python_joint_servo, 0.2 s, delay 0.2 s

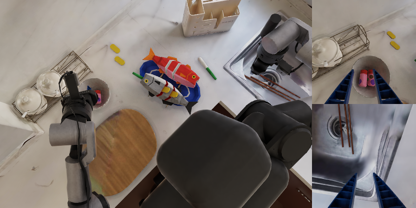R joints 45 -69 -30 -108 -76 77 68, 108 -526 223, -8 0 -100, -24 97 2, 34. L joints -40 26 -23 -105 -149 -75 -103, 514 55 324, 61 -35 -71, -50 -87 0, 39. Camera 141 30 1240, 15 -15 -98, -70 -71 0
right.servo_j([0.789, -1.199, -0.520, -1.879, -1.319, 1.337, 1.188])
right.gripper.move(0.034)
left.servo_j([-0.691, 0.456, -0.393, -1.838, -2.606, -1.304, -1.797])
left.gripper.move(0.039)

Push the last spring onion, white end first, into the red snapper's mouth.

right.servo_j([0.423, -1.429, -0.190, -1.969, -1.500, 1.355, 1.521])
left.gripper.move(0.040)
